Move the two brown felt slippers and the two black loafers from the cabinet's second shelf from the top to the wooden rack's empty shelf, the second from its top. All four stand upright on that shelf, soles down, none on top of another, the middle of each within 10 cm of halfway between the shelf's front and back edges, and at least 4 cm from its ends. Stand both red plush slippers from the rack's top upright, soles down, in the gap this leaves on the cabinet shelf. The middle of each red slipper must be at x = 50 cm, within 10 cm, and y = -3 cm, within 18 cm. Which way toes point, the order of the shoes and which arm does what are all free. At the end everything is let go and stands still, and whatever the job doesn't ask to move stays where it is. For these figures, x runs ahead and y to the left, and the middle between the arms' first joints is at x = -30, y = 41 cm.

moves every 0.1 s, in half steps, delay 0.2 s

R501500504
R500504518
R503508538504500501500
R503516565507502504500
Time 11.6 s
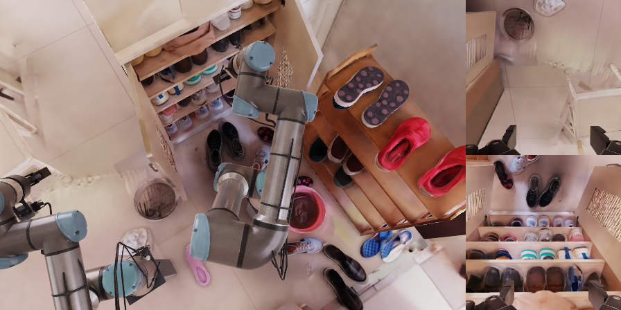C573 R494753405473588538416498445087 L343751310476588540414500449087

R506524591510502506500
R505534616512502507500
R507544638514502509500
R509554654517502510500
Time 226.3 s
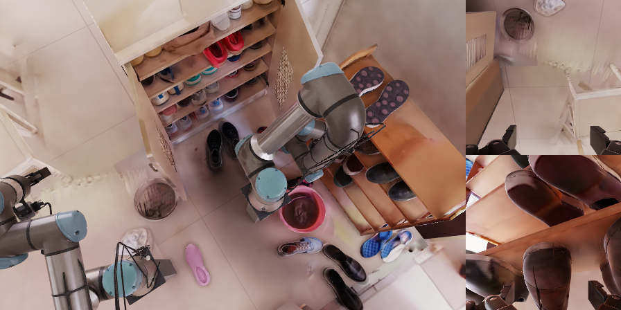C573 R632833371586550499502500600087 L343751310476588540414500449087

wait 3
R506512501
R515520501498498500500
R521528501
R527534502496498499500
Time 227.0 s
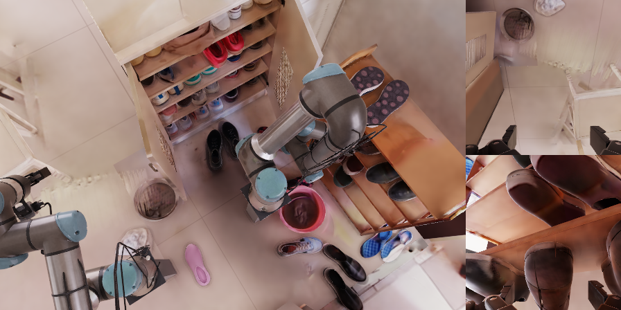C573 R633833371586550499501500600087 L343751310476588540414500449087

R527532500
R527534500496498499500
R527532500
R525532500496498501500
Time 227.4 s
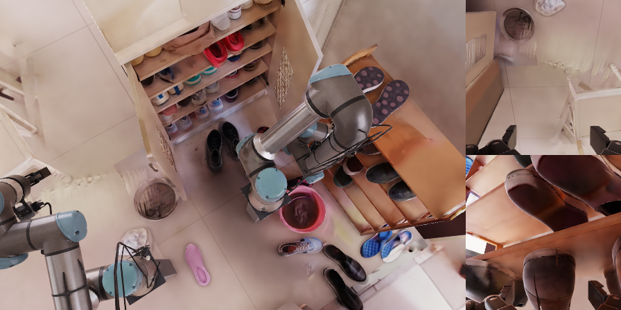C573 R635837371586550499501502600087 L343751310476588540414500449087

R525530502
R523528503496498501500
R521526501
R519522502
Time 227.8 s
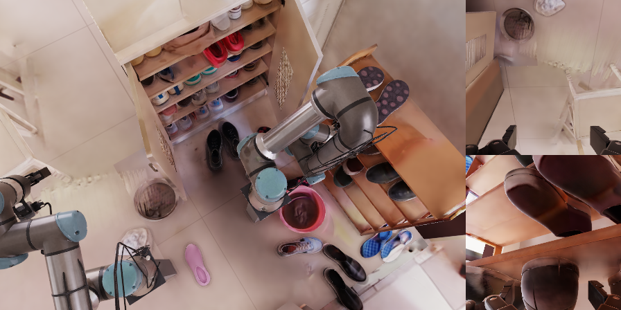C573 R638841371586550499500503600087 L343751310476588540414500449087

R519514502
R519510502
R519504502
R518504500
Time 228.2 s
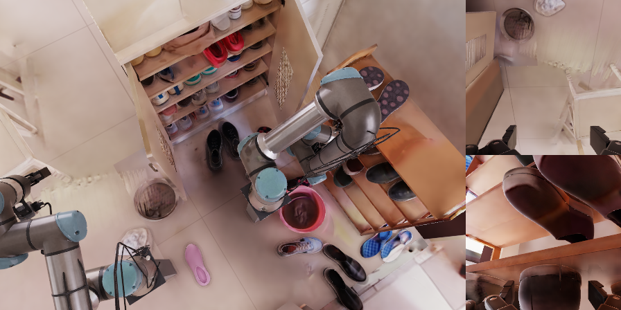C573 R641843371586551498499504600087 L343751310476588540414500449087

R518502500
R516502500
R516502500
R515502501
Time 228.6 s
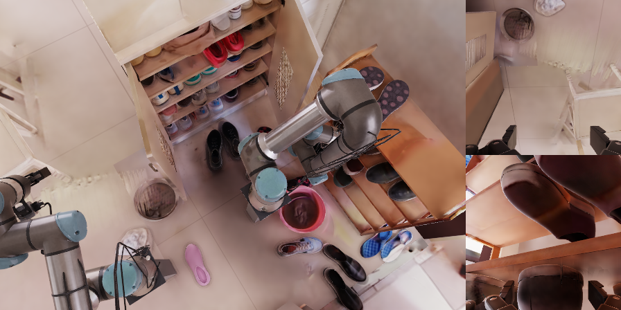C573 R643844371586550499499504600087 L343751310476588540414500449087

R513500501
R513500501
R511500502
R511500502
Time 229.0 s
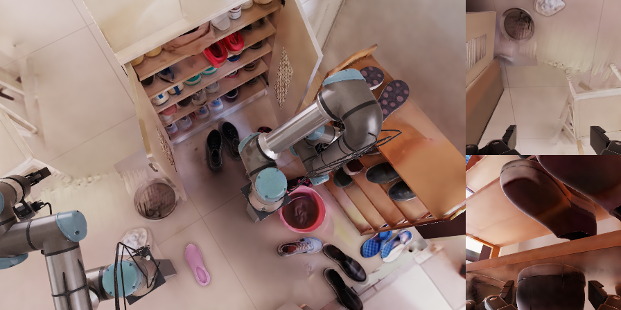C573 R644844371586551499499504600087 L343751310476588540414500449087

R511498502
R510498500
R510498500
R510498500
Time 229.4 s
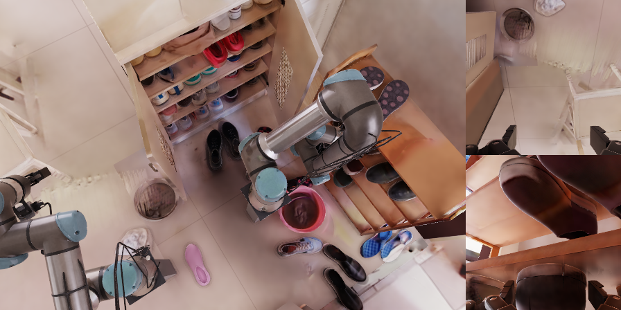C573 R646844371586551498499504600087 L343751310476588540414500449087

R511498502
R511498502
R511498502
R509498502
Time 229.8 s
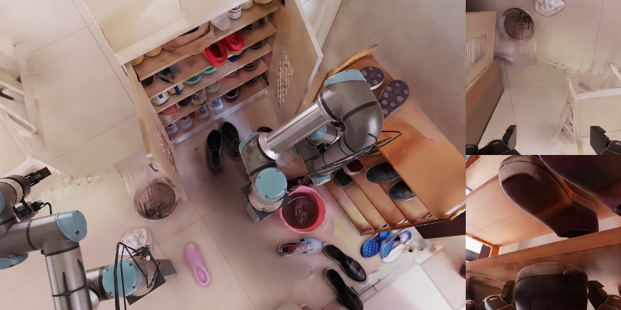C573 R647845371586551498499504600087 L343751310476588540414500449087

R506498501
R504498501
hold
hold
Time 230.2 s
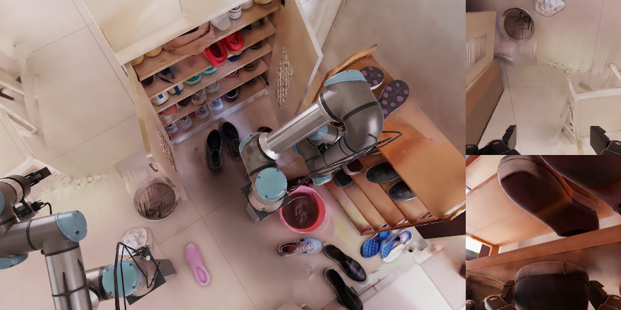C573 R648844371586551498499504600087 L343751310476588540414500449087

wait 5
R498500500500498500460
R498500500500498500460
R500500500500498498460
hold
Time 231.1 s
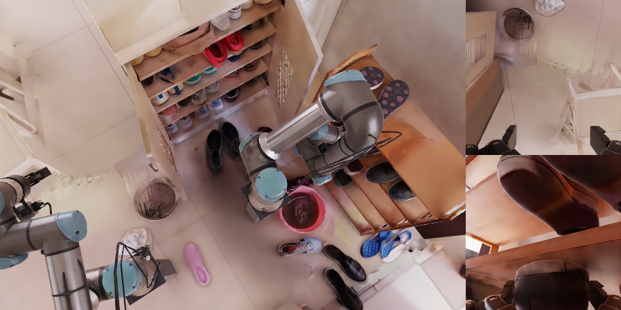C573 R648844371586550499499504600087 L343751310476588540414500449087

R500502498500500500460
R500504500500500500460
R500504498500500502460
R500504498499500502460
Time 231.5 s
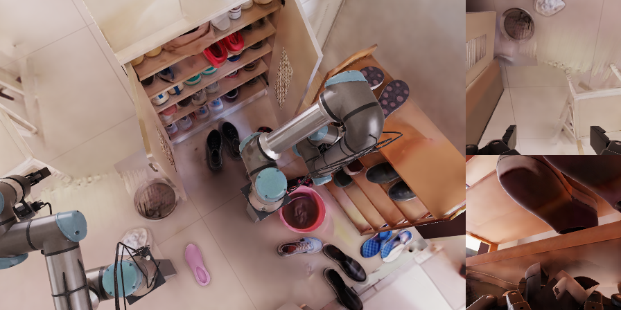C573 R648844371587550499498504600058 L343751310476588540414500449087

hold
hold
hold
hold
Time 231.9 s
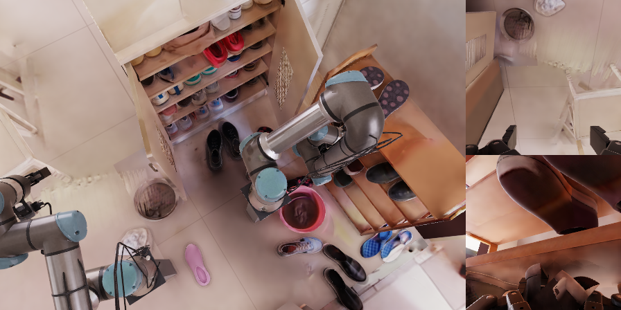C573 R648844371587550500498504600058 L343751310476588540414500449087

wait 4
R500468500505498486490
R500434500507494471490
R509436502507492471490
R515446503506494476490
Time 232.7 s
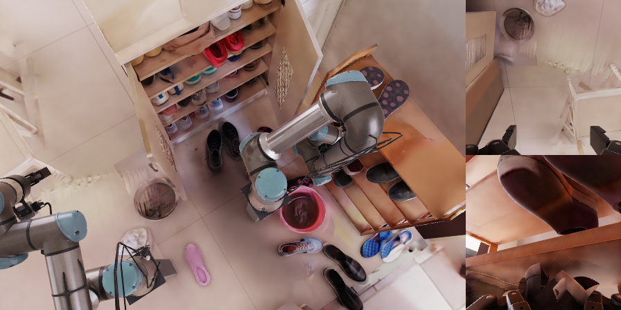C573 R648843371587549500498504600058 L343751310476588540414500449087

R521468503504494485490
R525482502504496491490
R526490504503498495490
R525494502
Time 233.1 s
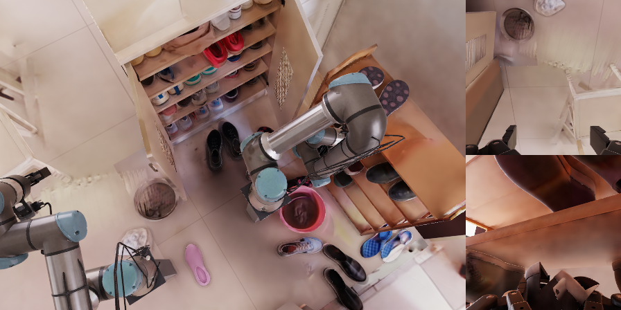C573 R649837371592540504495502600058 L343751310476588540414500449087

R523496503501498498490
R521498503
R519498504
R517498502
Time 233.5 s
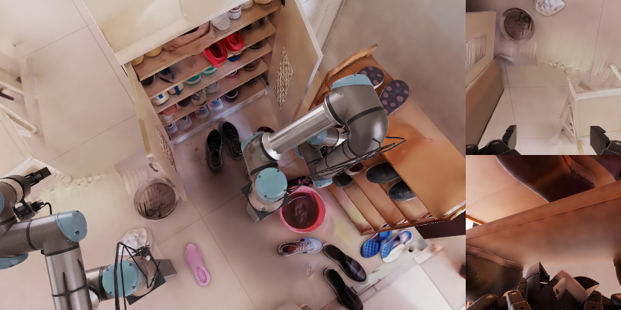C573 R652836372592538505494501600058 L343751310476588540414500449087

R517498502
R515500503501500498490
R515498501
R513498501
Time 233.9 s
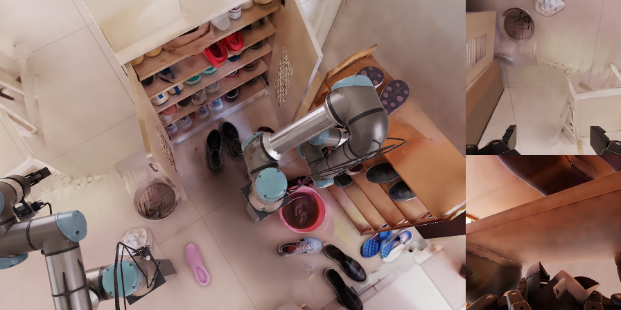C573 R654836372592538506494501600058 L343751310476588540414500449087

R511498502
R511498502
R511500502
R511500502
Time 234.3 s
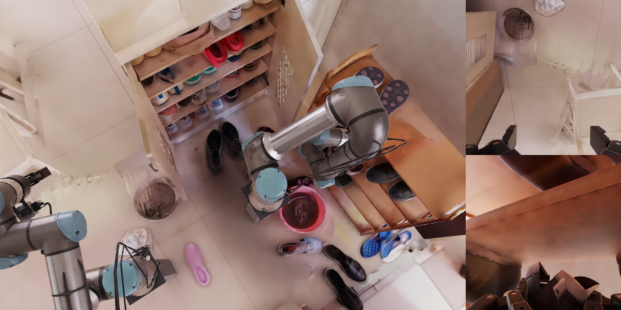C573 R655836372593537506493500600058 L343751310476588540414500449087

R511500502500498500490
R511500502
R509500502
R509500502
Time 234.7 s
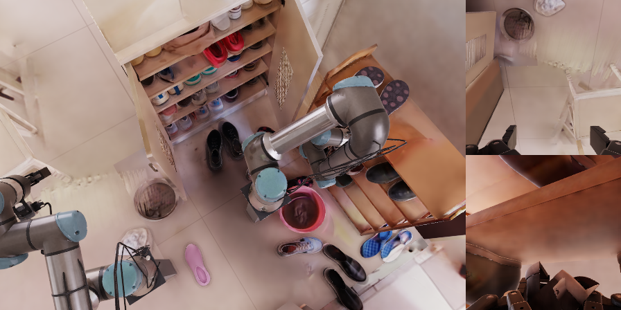C573 R656836372593537506493500600058 L343751310476588540414500449087

R509498502
R508498500
R506498501
R506498501
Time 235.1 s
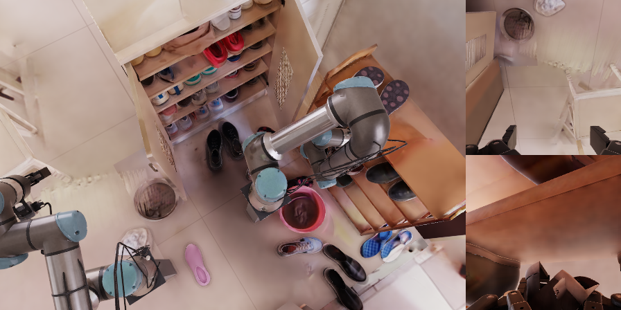C573 R657836372593537507493501600058 L343751310476588540414500449087

R504498501
hold
hold
hold
hold
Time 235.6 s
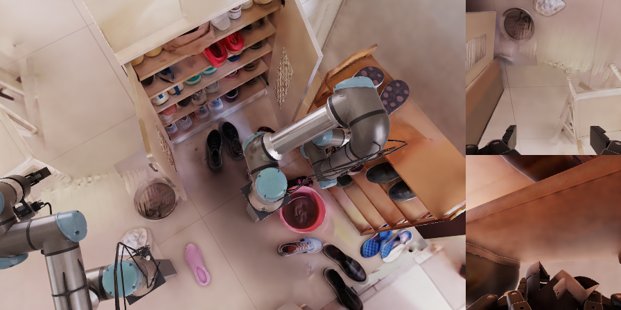C573 R658836372593537507492501600057 L343751310476588540414500449087

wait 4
R496512499500500508490
R492526500500500516490
R491534498499500523490
R489542498498500527490
R489546497497500532490
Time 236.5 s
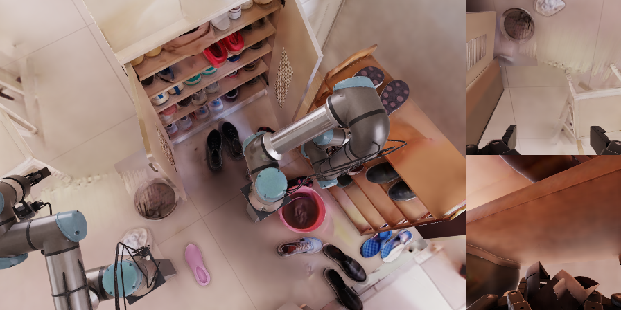C573 R658837372592539507493500600057 L343751310476588540414500449087

R489546497497500532490
R478534495498500527490
R470524495499500521490
R459514493500500516490
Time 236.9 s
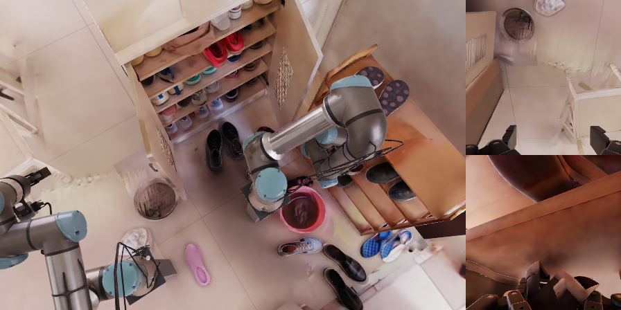C573 R657842372586550506493500600057 L343751310476588540414500449087

R455508492499500515490
R453504493499500513490
R453502493498500511490
R453502495498500511490
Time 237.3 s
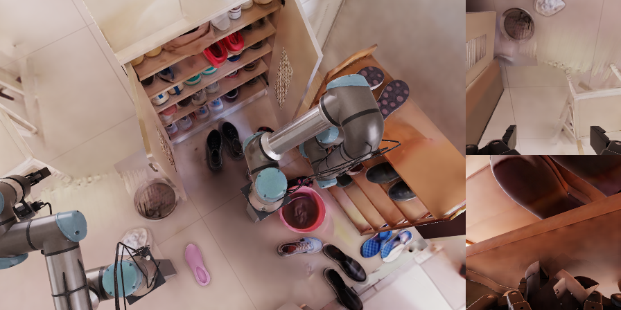C573 R653844372582556506493500600057 L343751310476588540414500449087

R453502495500500510490
R458502496500500508490
R460502495500500508490
R464504496500500508490
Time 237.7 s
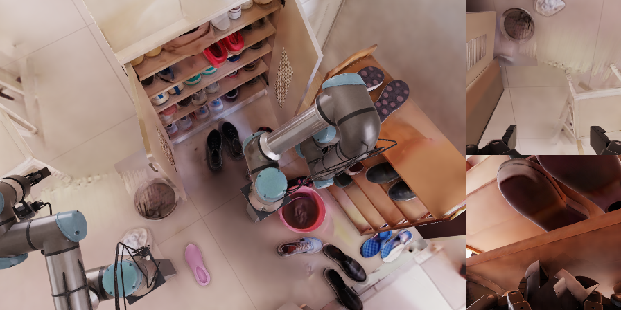C573 R647844371580560506493500600057 L343751310476588540414500449087

R468504497499500506490
R472504496499500506490
R475502498499500506490
R477502497
